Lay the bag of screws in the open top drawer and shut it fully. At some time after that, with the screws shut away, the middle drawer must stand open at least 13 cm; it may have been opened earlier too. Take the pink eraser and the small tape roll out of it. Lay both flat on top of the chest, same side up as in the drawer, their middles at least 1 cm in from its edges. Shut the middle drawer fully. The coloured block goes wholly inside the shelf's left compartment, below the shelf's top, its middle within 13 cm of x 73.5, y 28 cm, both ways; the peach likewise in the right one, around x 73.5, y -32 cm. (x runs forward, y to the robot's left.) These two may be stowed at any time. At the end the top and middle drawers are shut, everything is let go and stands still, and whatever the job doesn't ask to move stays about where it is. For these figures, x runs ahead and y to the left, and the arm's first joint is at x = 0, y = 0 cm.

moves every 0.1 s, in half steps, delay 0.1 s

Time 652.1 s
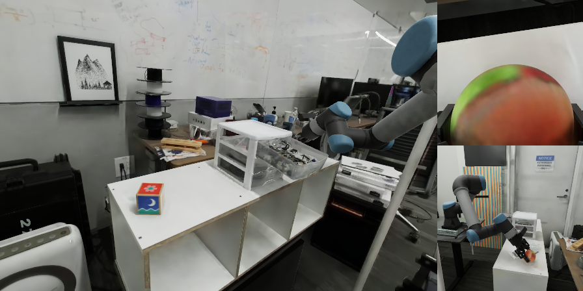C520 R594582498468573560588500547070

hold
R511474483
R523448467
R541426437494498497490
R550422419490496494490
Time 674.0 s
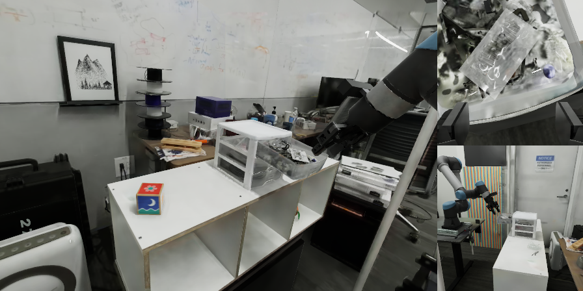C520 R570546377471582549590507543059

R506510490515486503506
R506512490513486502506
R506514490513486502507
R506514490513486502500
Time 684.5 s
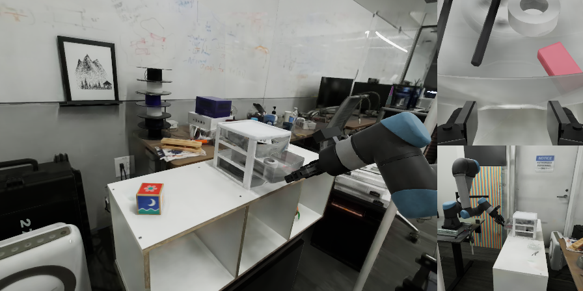C520 R560572390457570557580500561047

R518498479
R521498475
R516498480
R516498480
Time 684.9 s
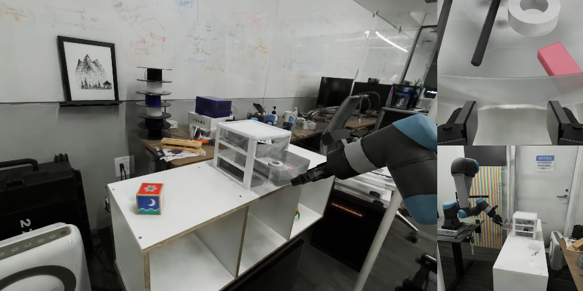C520 R563572386456570557579500561047

R518498479
R521496475
R516498480
R516498480
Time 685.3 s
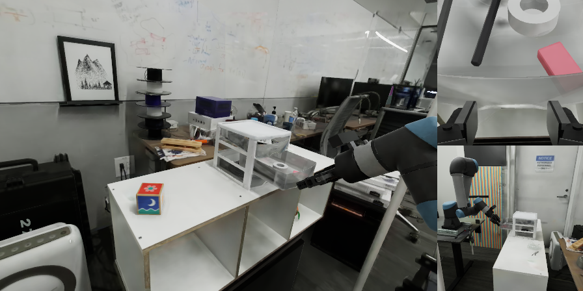C520 R566572382457570557579500561047

R518498479
R519498476
R515498481
R512498484
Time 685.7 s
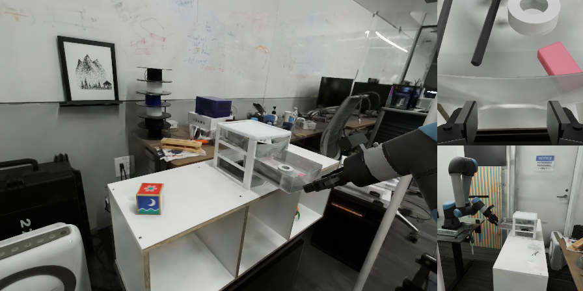C520 R569572378457570557580500561047

R507498492500500500518
R504498495500500500518
R500498500500500500518
R500498500500500500511
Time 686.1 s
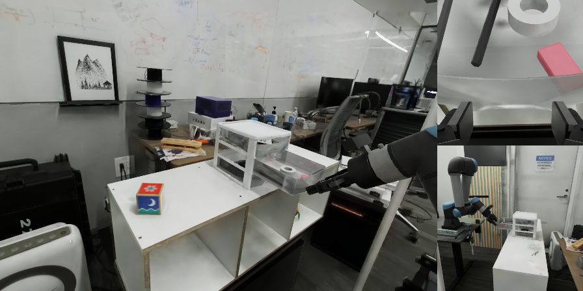C520 R570572377457570557580500561065

hold
hold
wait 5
R509474488499500498500
R518446479495500496500
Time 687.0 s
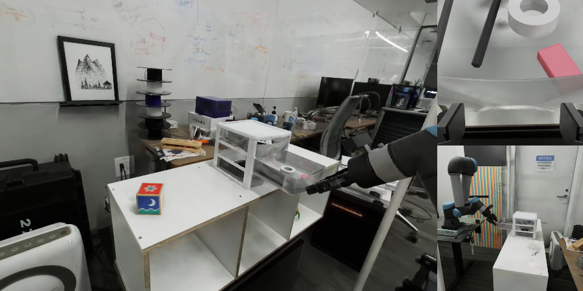C520 R571570376457571556580500561065

R516428480484500488500
R509432491473500480500
R499434503468500474500
R496436509468498474500
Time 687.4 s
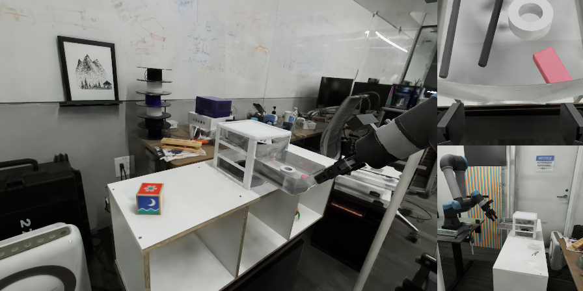C520 R573558374467584543579500561065

R487438523468498474494
R483440532468500474494
R477440542468500474490
R475440543468500474495
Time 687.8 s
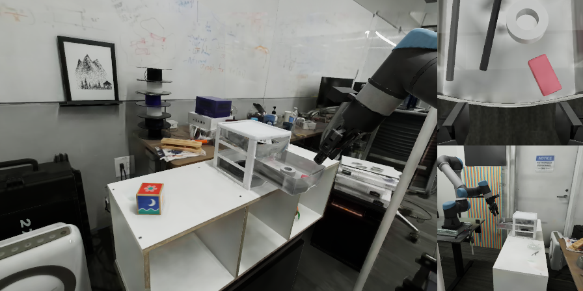C520 R570548379480594527579500561058

R476448540470500478492
R479456534475500479500
R488478520485500490500
R494492510495500496500
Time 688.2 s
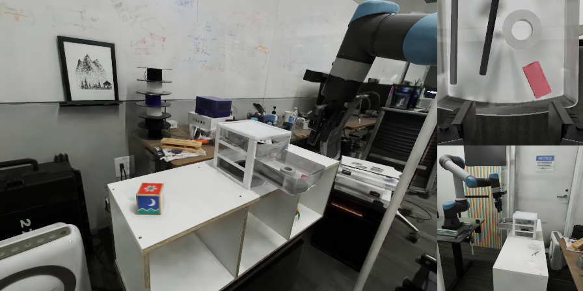C520 R567539385492599511579500561050

hold
hold
hold
hold
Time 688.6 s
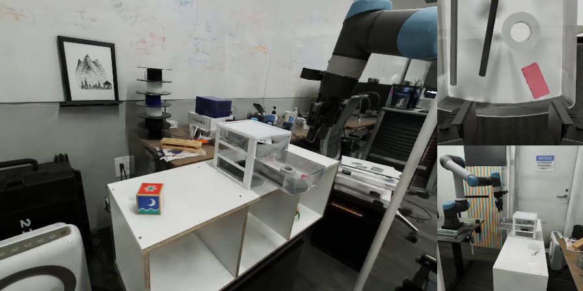C520 R566540386492599511579500561050

R499506503498496496500
R498516510494484489500
R498530517489466479500
R495544525484450470500
R495552528479440466500
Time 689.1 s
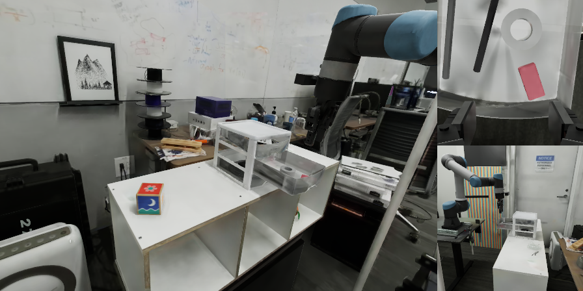C520 R566545389504600503563495577050

R493556529475438466500
R494552523475442470500
R495542521478452476500
R496528514487468484500
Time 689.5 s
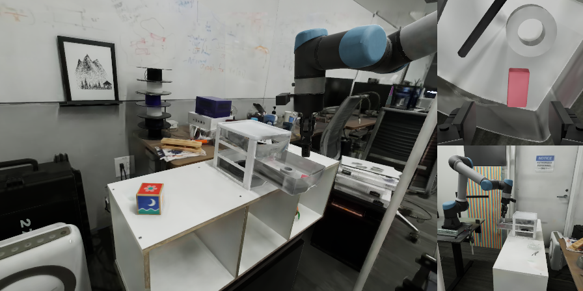C520 R565554392521598494535498594050

R497512506494484492500
hold
hold
hold
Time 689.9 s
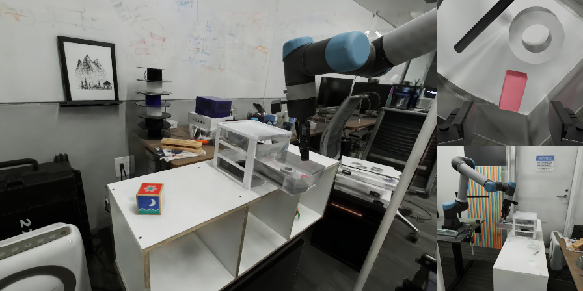C520 R565555393525597493529500596050

hold
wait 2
R503512501500500500487
R506524499500500500487
R508532498500500500489
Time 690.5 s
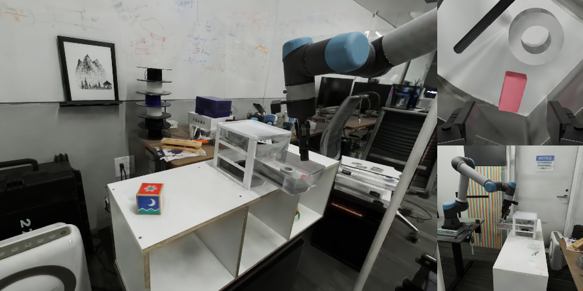C520 R565557393525597493528500596037

R508528498
R508528498
R510532497
R512534496
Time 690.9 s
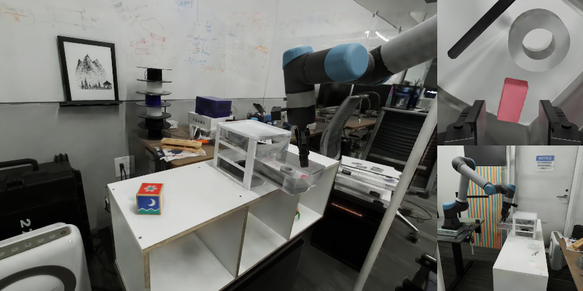C520 R566562393525597493528500596037

R512530496
R511530499
R511532499
R510530497
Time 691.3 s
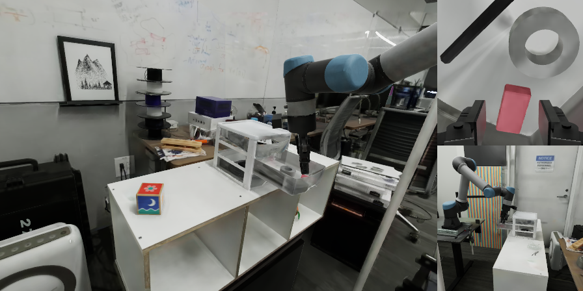C520 R568568392525597493528500596037

R510524497
R508520498
R506514499
R504508498
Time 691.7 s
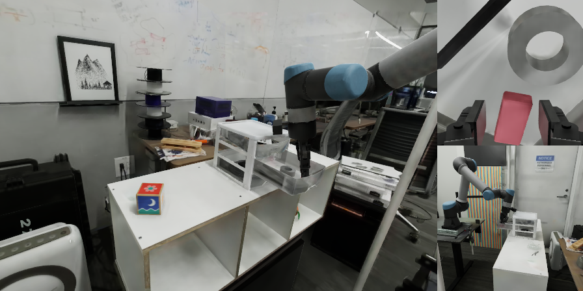C520 R568570392525597493528500596037

R504504498500502500463
R504504498500502500463
R503502501500500500466
R500500500500500500479
